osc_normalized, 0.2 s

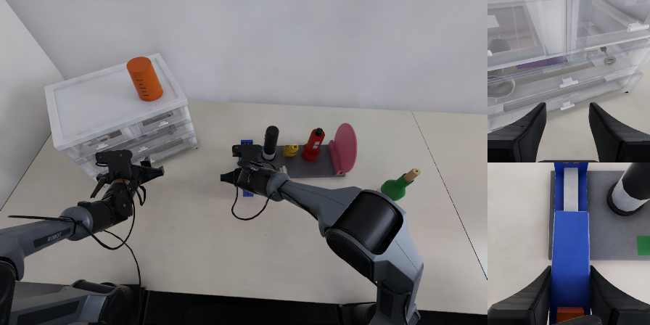R 360 3 49, 47 5 -88, 8 -100 -1, 34. L 343 320 132, 84 19 -50, 22 -98 -1, 46. Camera 3 -2 709, 53 3 -85, 7 -100 1

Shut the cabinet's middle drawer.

[0.017, 0.000, 0.000, 0.000, 0.000, 0.000, 1.00, 0.000, 0.000, 0.000, 0.000, 0.000, 0.000, 0.07]
